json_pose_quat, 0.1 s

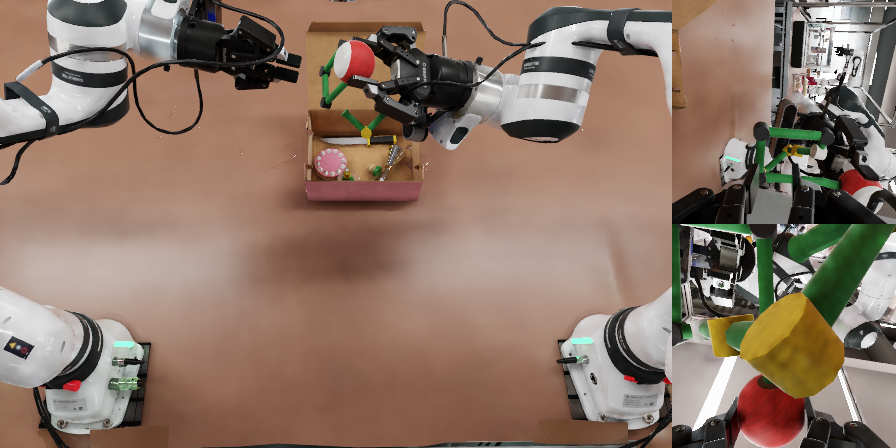R 323 -3 503, -7 90 43, -98 1 -19, 53. L 391 95 412, -15 -97 -21, 5 -22 97, 31. Camera -121 20 1020, 37 1 -93, -1 -100 -1
{"right": {"position": [0.323, -0.003, 0.503], "rotation": [0.636, -0.430, 0.318, 0.557], "gripper": 0.053}, "left": {"position": [0.391, 0.095, 0.412], "rotation": [0.623, 0.778, -0.028, -0.074], "gripper": 0.031}}

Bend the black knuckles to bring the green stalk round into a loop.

{"right": {"position": [0.286, -0.005, 0.523], "rotation": [0.759, -0.402, 0.183, 0.479], "gripper": 0.013}, "left": {"position": [0.396, 0.126, 0.390], "rotation": [0.649, 0.713, 0.015, -0.265]}}
